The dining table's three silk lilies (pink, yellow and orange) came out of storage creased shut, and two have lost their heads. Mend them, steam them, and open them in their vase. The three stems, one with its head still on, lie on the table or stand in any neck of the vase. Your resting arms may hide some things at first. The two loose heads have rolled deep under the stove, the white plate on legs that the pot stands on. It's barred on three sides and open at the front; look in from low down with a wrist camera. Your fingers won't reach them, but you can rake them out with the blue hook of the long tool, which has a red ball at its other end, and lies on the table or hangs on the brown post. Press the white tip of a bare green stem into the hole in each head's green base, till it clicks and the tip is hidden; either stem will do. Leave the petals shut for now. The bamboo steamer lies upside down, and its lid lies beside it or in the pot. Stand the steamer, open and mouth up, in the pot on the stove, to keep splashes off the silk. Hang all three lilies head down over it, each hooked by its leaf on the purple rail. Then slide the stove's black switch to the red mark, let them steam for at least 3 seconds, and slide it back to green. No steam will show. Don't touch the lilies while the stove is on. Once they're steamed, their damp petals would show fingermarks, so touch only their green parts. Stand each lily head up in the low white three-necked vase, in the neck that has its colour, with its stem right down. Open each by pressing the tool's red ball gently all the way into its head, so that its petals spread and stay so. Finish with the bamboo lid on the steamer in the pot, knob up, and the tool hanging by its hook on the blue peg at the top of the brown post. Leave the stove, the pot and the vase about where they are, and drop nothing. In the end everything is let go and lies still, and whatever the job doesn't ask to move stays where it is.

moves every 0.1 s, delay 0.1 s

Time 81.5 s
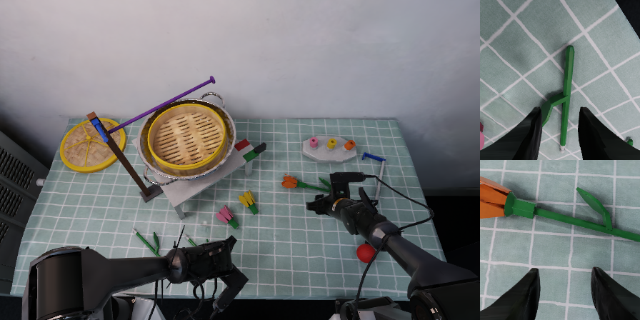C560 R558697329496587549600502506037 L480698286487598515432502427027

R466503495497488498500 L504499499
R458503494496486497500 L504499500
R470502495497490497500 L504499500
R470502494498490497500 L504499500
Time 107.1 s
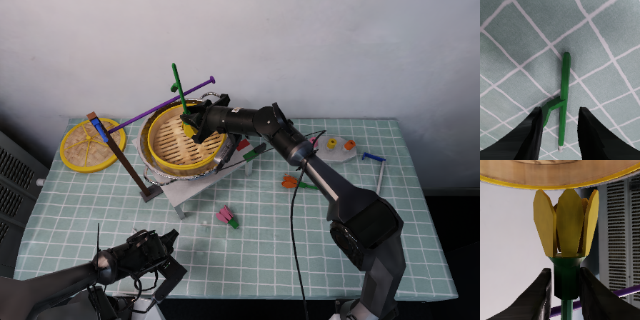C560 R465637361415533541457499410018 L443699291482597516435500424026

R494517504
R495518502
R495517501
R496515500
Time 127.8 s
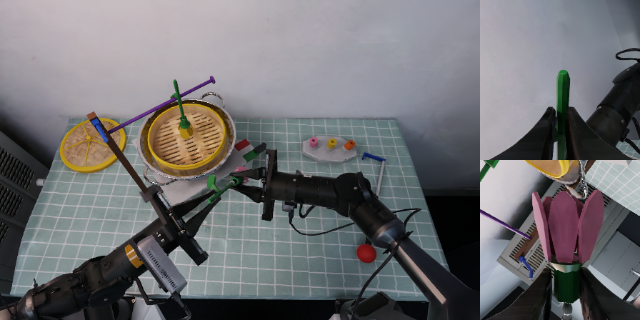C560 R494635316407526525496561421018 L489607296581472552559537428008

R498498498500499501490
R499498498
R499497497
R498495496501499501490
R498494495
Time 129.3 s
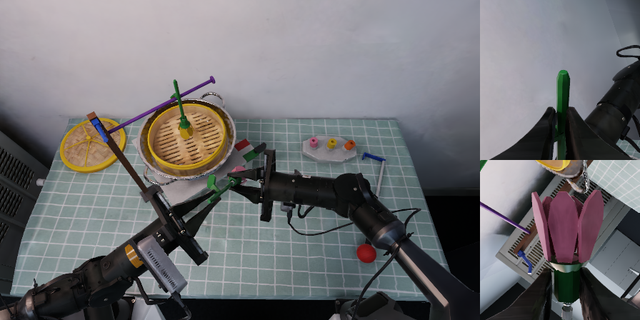C560 R493634315406525525496563422018 L489607296581472552559537428008

R500498498
R500498498
R499499498
hold
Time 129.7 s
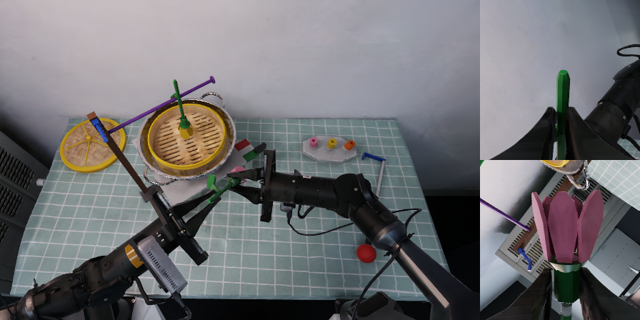C560 R493633314406524524496563423018 L489607296581472552559537428008

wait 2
R499497498
R499493495499501499490
R498490493498502498490
R498489493498503498490
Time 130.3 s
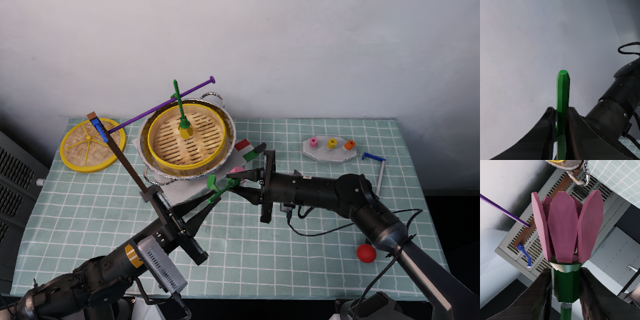C560 R493632313406524524496563423018 L489607296581472552559537428008

R497487491
R496484488499501500490
R496486489 L501503501
R496489490 L501503501
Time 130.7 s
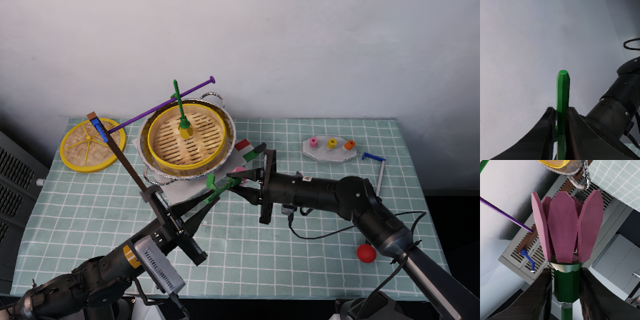C560 R493630313408528528494561421018 L488606296580470552560535428008

R496491490501497501490 L501504501
R496491490501497501490 L501504501
R496491490501497502490 L501504501
R496491491501497502490 L501504501
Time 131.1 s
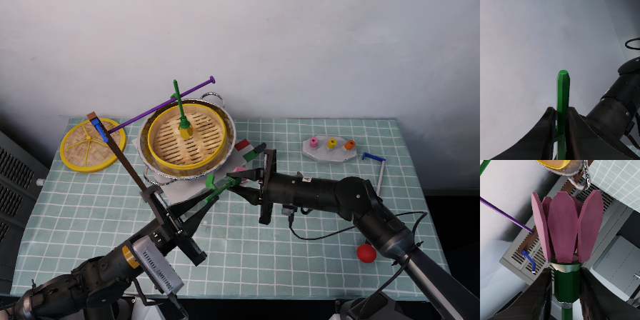C560 R493630313408528529494561421018 L488605296580470552560535428008

R497495493501497502490 L501504500
R498498495500497502490 L501504500
R498501497500497501490 L502504500
R499503499500497501490 L501504501
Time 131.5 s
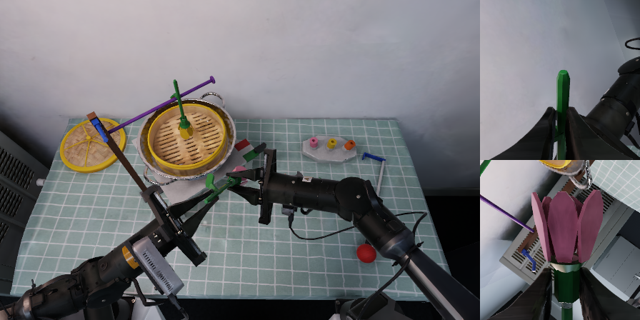C560 R493629313408528529494562422018 L488605295580469551560536428008

R500506500499497501490 L501504501
R500508502 L501504501
R501509502 L501504501
R501508502 L501503501
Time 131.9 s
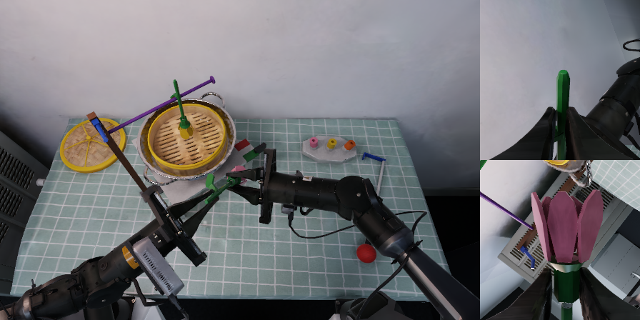C560 R492629313407526527495563422018 L489605295580470551560537428008

R501508503 L501502501
R502509506
R502509507
R502508507
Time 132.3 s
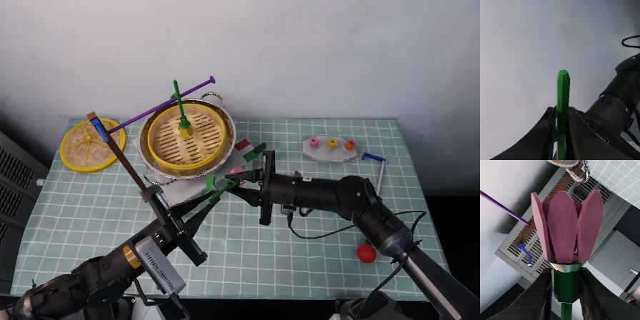C560 R492629312407525525496563422018 L489607296581471552559537428008

R502508506
R502508506
R502506505 L499497500
R501505504 L498496499
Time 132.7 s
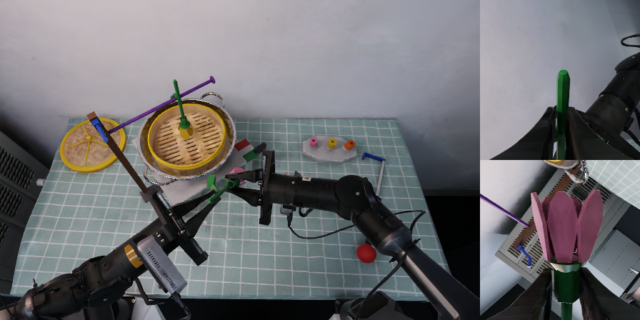C560 R492630312407526525496562422018 L489607296581472552559537428008

R501503503 L498496499
R501503502 L499496499
R501503502 L499496499
R501502502 L499496499
R501502502 L499496499
R501502502 L499496499
R501502502 L499496499
R501502502 L499496499
R501501502 L499496499
R501501502 L499497499
R501501502 L499497499
R501501502 L500498499
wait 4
L500498500501500500520
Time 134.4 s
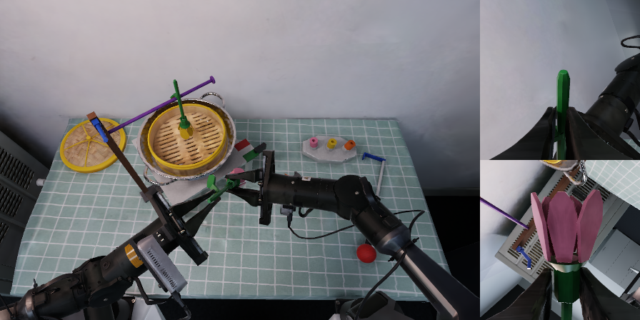C560 R492631312407526524496561421018 L489608296581472552559536428008

L500499500501500500520
L500499500501500500514
hold
hold
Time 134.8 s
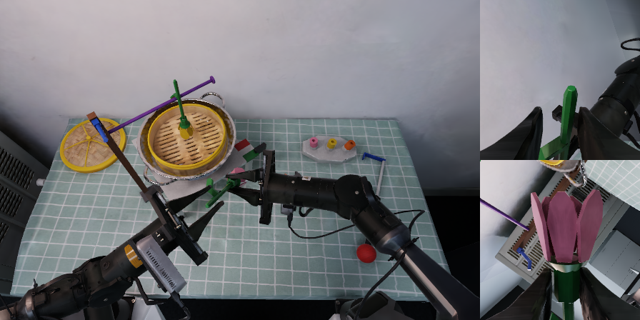C560 R492631313407526525496561421018 L489607296580471552559536428026

hold
hold
hold
hold
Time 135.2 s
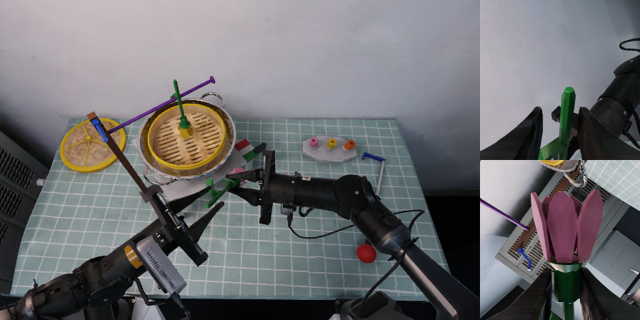C560 R492631313407526525496561421018 L489607296581471552559536428026

L487504493
L476509484
L477512485
L488515480502503505500
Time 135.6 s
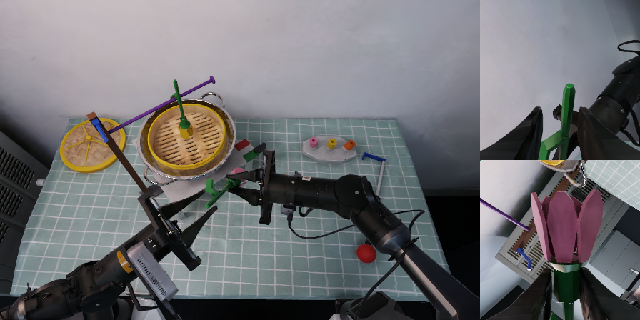C560 R492631313407526525496561421018 L485607293580470551559537428026

L498516475505506508500
R497500514495502503490 L509517472508509512500
R494502529489504505490 L517518475509510513500
R494501533487504506490 L518516480507509512500
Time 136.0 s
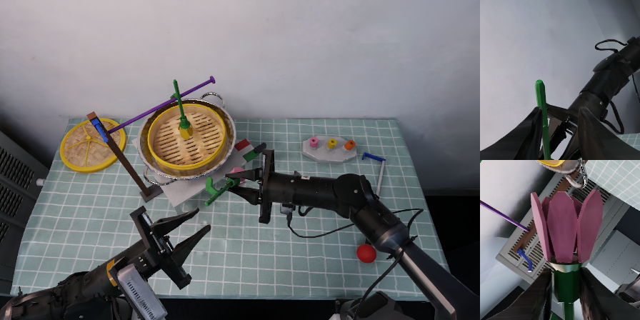C560 R492632315407526525495559420018 L484610286585472544552545428026

R494500537485505507490 L519516480508509512500
R493499537484504508490 L522520480508510514500
R493498533485503508490 L520518483506509513500
R493498534485503508490 L520519484507508514500
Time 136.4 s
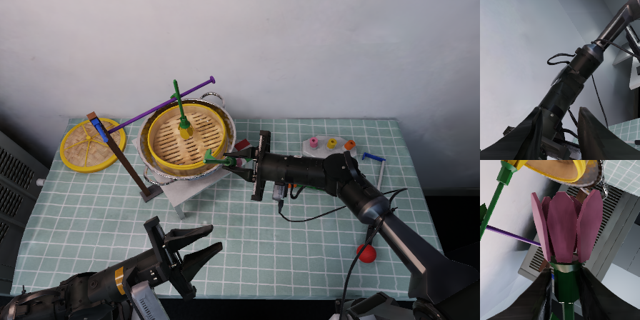C560 R490634328407525528486546412018 L490614280592479533539558429026

R493498537484504508490 L519521486508507514500
R494498533485504508490 L517521488507506513500
R494498535484504508490 L516523489507506514500
R493498537484504509490 L515525490508506515500
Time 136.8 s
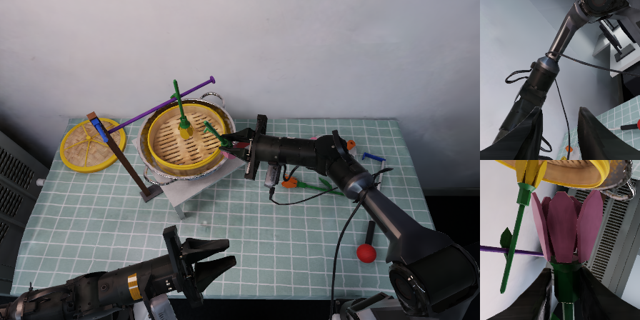C560 R488635340407523529478530407018 L495620275596490525525569432026

R494498533485503508490 L513523492507505514500
R494498534484504508490 L511524494508504515500
R494498536483504509490 L511526497508502516500
R494497533485503508490 L509524498507502514500
